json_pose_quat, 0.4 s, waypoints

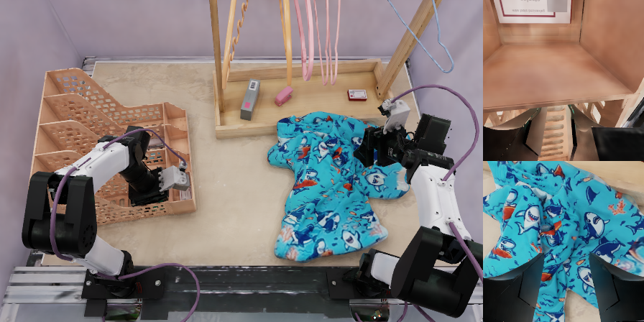R 318 -321 145, 72 36 -59, 37 -92 -11, 60. L 210 264 29, -10 -27 -96, -97 -18 16, 24. Camera -159 9 961, 47 0 -88, 0 -100 0
{"right": {"position": [0.318, -0.321, 0.145], "rotation": [0.132, -0.881, -0.145, -0.431], "gripper": 0.060}, "left": {"position": [0.210, 0.264, 0.029], "rotation": [0.140, 0.767, -0.625, 0.046], "gripper": 0.024}}

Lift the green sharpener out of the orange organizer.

{"left": {"position": [0.209, 0.253, 0.028], "rotation": [0.156, 0.765, -0.622, 0.058], "gripper": 0.009}}
